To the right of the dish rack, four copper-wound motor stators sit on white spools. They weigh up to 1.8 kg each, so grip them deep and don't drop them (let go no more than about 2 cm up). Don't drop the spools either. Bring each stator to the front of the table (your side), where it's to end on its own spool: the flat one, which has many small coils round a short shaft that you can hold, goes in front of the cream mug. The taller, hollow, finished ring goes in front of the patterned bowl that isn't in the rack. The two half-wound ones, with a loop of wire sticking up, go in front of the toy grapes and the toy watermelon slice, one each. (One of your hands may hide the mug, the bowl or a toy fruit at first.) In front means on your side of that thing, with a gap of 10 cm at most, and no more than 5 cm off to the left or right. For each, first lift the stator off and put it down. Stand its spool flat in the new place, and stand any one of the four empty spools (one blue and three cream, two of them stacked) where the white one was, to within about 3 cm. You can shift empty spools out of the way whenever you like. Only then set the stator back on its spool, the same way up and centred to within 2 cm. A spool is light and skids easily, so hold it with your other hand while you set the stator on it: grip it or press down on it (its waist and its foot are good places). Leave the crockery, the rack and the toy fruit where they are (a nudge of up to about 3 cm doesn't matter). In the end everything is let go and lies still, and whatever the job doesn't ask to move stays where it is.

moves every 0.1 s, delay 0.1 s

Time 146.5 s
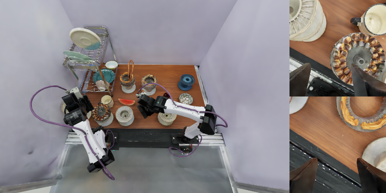C560 R505702340471589537579501561058 L404679338465571561587500550057

R543513509499507497500
R534510508499505498500
R533508508499504498500
R535511506498503497500
R544515506497504497500
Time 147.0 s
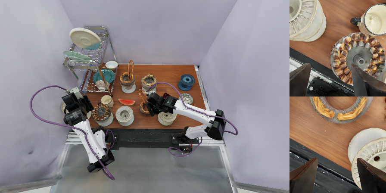C560 R518702343474588541585501553058 L404679338465571561587500550057

R535512505498503497500
R534511503497502497500
R535513502497502497500
R543518502496503496500
R536516502496503496500
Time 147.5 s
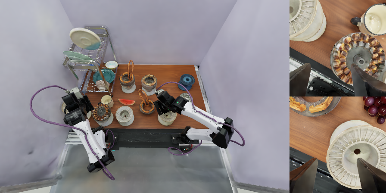C560 R533704346477587544589500546058 L404679338465571561587500550057

R533515501496501497500
R529516501495500497500
R531519500494501497500
R527516501495501498500
R519514499495499498500
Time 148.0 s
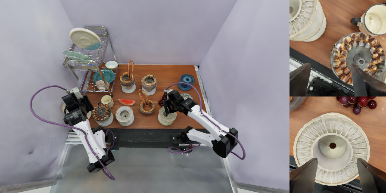C560 R547706348481587546592500538058 L404679338465571561587500550057

R515514498495498498500
R512513498495498498500
R511513498495498498500
R510513498495498499500
R509512498495498499500
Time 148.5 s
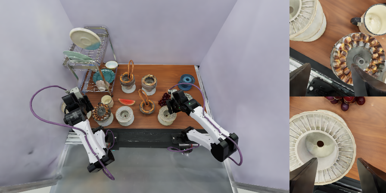C560 R553707349483587546593499537058 L404679338465571561587500550057

R509512498495499499500
R508512499496499499500
R506512498496499499500
R503511498496498500500
R500509498496498500500
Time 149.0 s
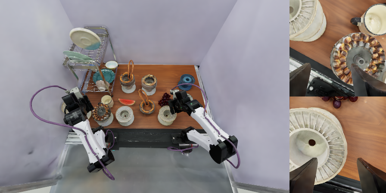C560 R556708349484587546593498536058 L404679338465571561587500550057

R499509499496498500500
R499509499496498500500
R499509499496499500500
R499508499496499500500
R499506500
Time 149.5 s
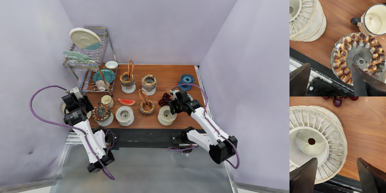C560 R557710349483588545593499537058 L404679338465571561587500550057

R499503501
hold
hold
hold
hold
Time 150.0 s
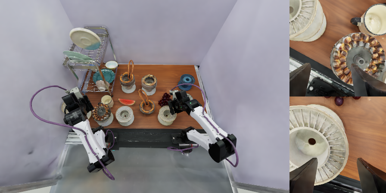C560 R556711349483589543593500537058 L404679338465571561587500550057

hold
R500507500499500499500
R499513500498500499500
R499518501497500498500
R499517501497500499500
R498514503
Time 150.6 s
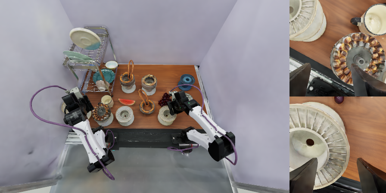C560 R556715348484590540593500537058 L404679338465571561587500550057

R498510503499500500500
R498508503
R498507503
R499508502499500500500
R499508502
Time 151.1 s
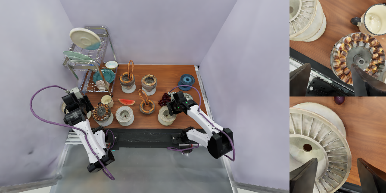C560 R556719349485591538593500537058 L404679338465571561587500550057

R499507502
R499504502
hold
hold
hold
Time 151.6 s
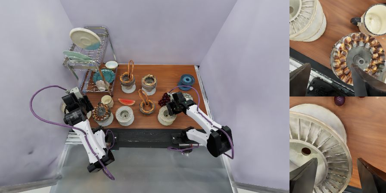C560 R556721350485592537593500537058 L404679338465571561587500550057

hold
hold
R500500499499500499460
R500500499499500499460
R500500499500500499460
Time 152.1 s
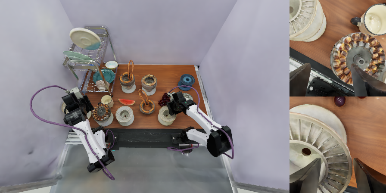C560 R556721350485592537593500537043 L404679338465571561587500550057

R500500499500500499464
R501499499500500499464
R501499499500501499464
R501489499498500499490
R501479499497500498490
R501461497494499497490
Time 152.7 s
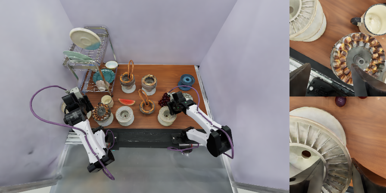C560 R556721349485592536593500537038 L404679338465571561587500550057

R499445498493498497490
R500440501494497498490
R502444499494496498490
R507455508495497498490
R509461520497499499490
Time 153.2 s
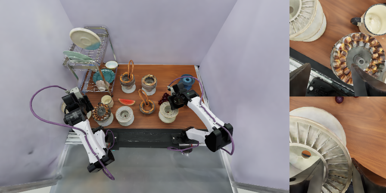C560 R555703352488594531592499539038 L404679338465571561587500550057

R510469533500501501490
R507475540502501502490
R505479542504501503490
R501483532504500504490
R501484535505501504490
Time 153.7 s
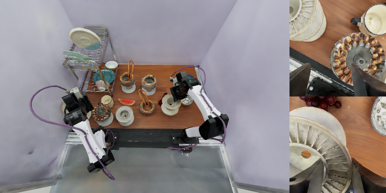C560 R559696363491595529593498536038 L404679338465571561587500550057

R501485539506501505490
R501484549507502505490
R500486542507502504490
R500487543507502504490
R500486545508502504490
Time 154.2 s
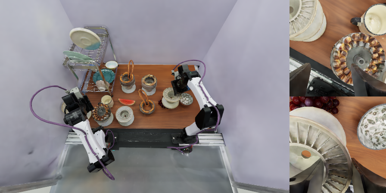C560 R562694376492595530595498532037 L404679338465571561587500550057

R502485552508503504490
R502486544508502504490
R501487544508502504490
R501487545508502504490
R501486552508503504490
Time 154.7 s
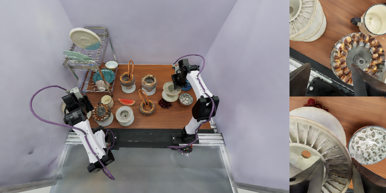C560 R564694392492594533596498528037 L404679338465571561587500550057

R501488543507503504490
R501492541506503503490
R501493541505504503490
R501492549506504503490
R502493540506504503490
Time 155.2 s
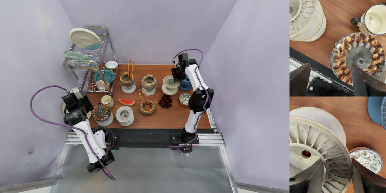C560 R564695408493593537597498525037 L404679338465571561587500550057

R503500534504505503490
R502503533503505503490
R501504542505506503490
R501502533505505503490
R501511525503504502490
